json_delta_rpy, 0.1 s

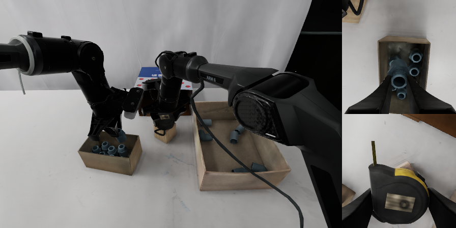R 423 0 86, 17 14 -98, 44 -90 -5, 68. L 317 132 140, 11 -7 -99, -99 12 -11, 18. Camera -33 -29 482, 77 1 -63, 1 -100 -1

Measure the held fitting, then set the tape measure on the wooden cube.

{"right": {"position": {"x": 0.0, "y": -0.3, "z": 0.2}, "grip": 0.26}, "left": {"grip": 0.00}}
